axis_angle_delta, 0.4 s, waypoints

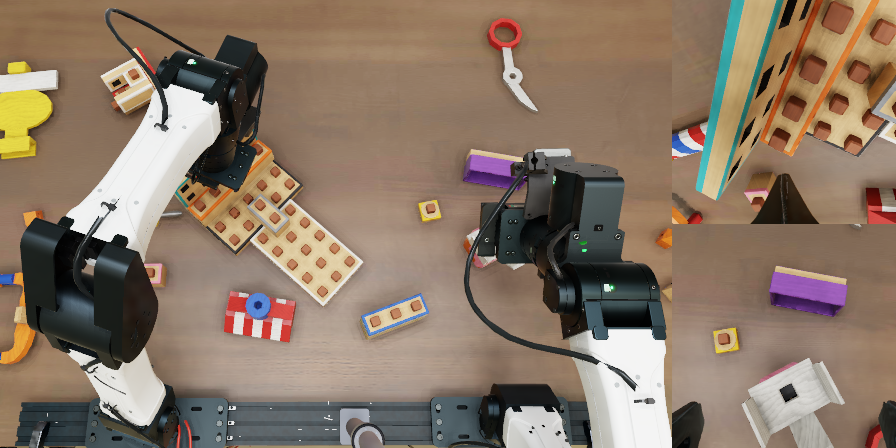R 259 -247 199, 58 -1 -82, 1 -100 1, 88. L 337 173 131, -2 24 -97, -37 -90 -22, 0. Camera 32 -2 896, 29 -1 -96, 0 -100 1

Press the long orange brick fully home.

right position: -0.1 0.1 0.1; rotation: 0.81 0.58 -0.08 0.8; gripper: 8.8
left position: 2.1 -1.5 -1.1; rotation: 0.40 0.04 -0.92 19.4
